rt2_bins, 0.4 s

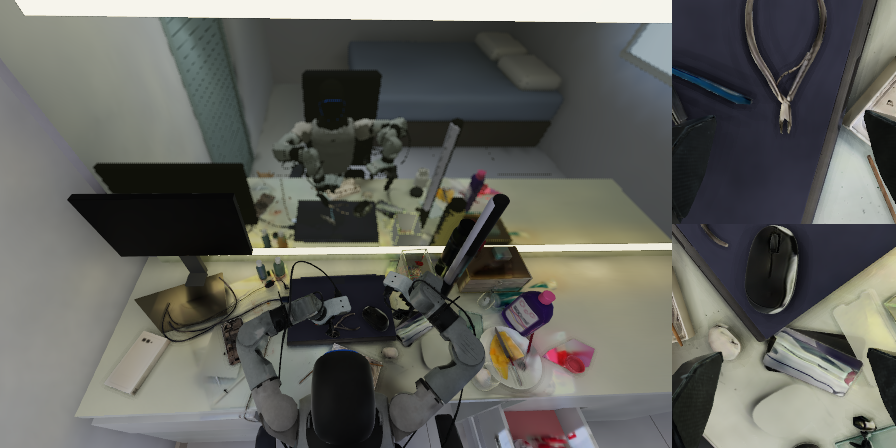R 295 -189 168, 14 21 -97, 82 -57 0, 82. L 287 15 71, 9 -40 -91, -97 -25 1, 81. Camera -88 33 995, 65 -3 -76, -3 -100 2

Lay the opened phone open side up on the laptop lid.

0 128 128 128 128 128 128 1 128 126 127 125 129 129 0
